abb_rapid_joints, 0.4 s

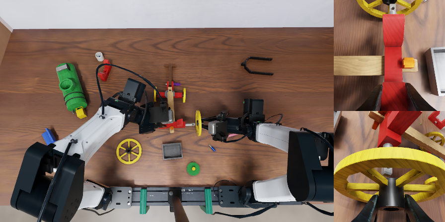R joints -1 97 29 2 -61 -98, 265 -114 65, 22 87 -44, 86 4 51, 22. L joints -20 92 50 -30 37 61, 257 45 98, 2 -64 -77, -100 -3 1, 20. Camera 56 27 794, 34 0 -94, 0 -100 0
T_ROB_R: MoveAbsJ [-1.1,97.0,28.6,1.6,-61.0,-97.8], vmax, fine, tool0;
T_ROB_R: g_MoveTo 21.5;
T_ROB_L: MoveAbsJ [-19.8,92.4,49.9,-30.1,37.2,60.8], vmax, fine, tool0;
T_ROB_L: g_MoveTo 20.0;

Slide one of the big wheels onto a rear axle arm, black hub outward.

T_ROB_R: MoveAbsJ [-0.1,96.8,27.6,3.1,-60.9,-95.8], vmax, fine, tool0;
T_ROB_R: g_MoveTo 6.1;
T_ROB_L: g_MoveTo 4.5;
